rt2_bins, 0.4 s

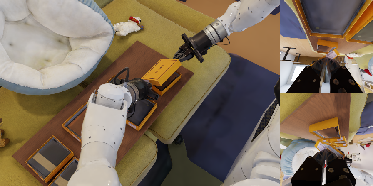R 432 -305 120, 45 76 -46, -86 50 -1, 0. L 445 -153 118, 7 -79 -60, 99 11 -4, 0. Camera 114 362 974, 32 -45 -83, -81 -59 0

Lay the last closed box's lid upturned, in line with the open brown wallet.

0 125 142 131 165 173 122 255 124 144 131 108 178 149 255
